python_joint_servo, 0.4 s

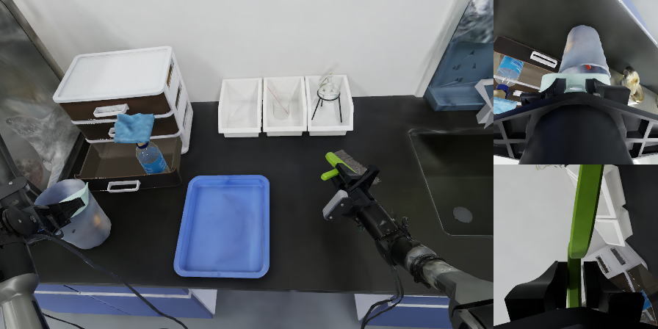R joints 13 96 -40 -16 -46 -49, 433 -152 208, 91 41 -9, -28 43 -86, 16. L joints 37 69 -76 0 68 -2, 237 476 300, 45 35 -82, -62 78 -1, 26. Camera -8 -4 852, 58 11 -81, 7 -99 -9
right.servo_j([0.225, 1.674, -0.696, -0.283, -0.805, -0.851])
right.gripper.move(0.016)
left.servo_j([0.647, 1.210, -1.323, 0.005, 1.182, -0.032])
left.gripper.move(0.026)

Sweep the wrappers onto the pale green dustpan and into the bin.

right.servo_j([0.254, 1.676, -0.634, -0.304, -0.837, -0.941])
right.gripper.move(0.010)
left.servo_j([0.560, 0.997, -1.112, -0.093, 0.943, 0.070])
left.gripper.move(0.000)
